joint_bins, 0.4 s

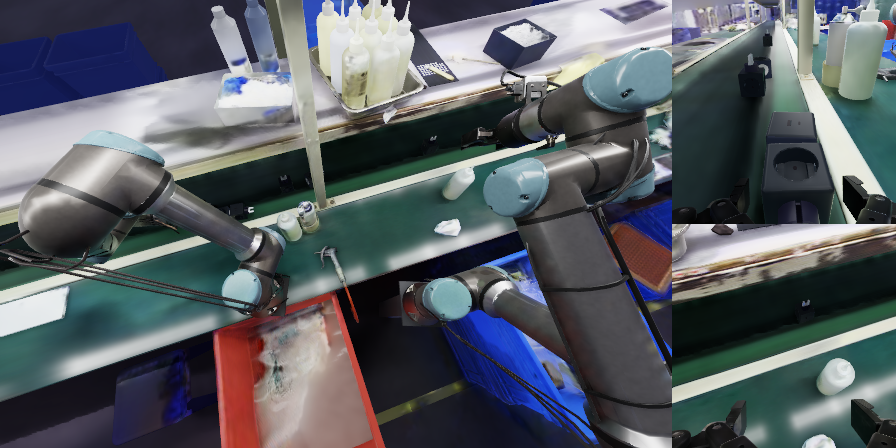R joints -72 -54 -111 -77 82 -165, 377 -359 424, 49 1 -87, 2 -100 1, 87. L joints -13 -118 -109 -100 62 -17, 329 556 46, 29 -83 -48, -95 -32 0, 80. Camera -67 4 873, 41 4 -91, 4 -100 -2

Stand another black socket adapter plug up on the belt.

128 128 128 128 128 128 254 126 130 122 138 128 123 222
